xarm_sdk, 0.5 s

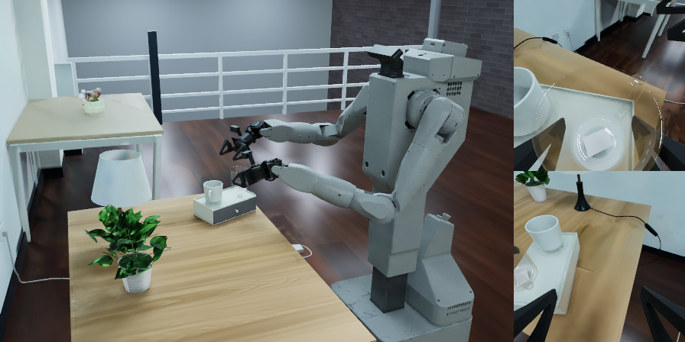R 651 -401 191, 84 34 -42, 37 -93 0, 90. L 663 -216 144, 47 -77 -43, -85 -52 1, 70. Camera 1332 1675 912, -35 -87 -34, -93 37 0
right.set_servo_cartesian([650.8, -400.9, 191.4, 179.5, -65.2, 22.4])
right.set_gripper_position(846)
left.set_servo_cartesian([663.1, -215.8, 144.4, 179.2, -64.8, -57.7])
left.set_gripper_position(660)

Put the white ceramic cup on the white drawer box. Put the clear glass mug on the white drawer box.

right.set_servo_cartesian([641.3, -426.6, 191.7, 180.0, -65.4, 22.6])
right.set_gripper_position(848)
left.set_servo_cartesian([678.3, -230.7, 126.9, 179.7, -64.6, -57.6])
left.set_gripper_position(270)
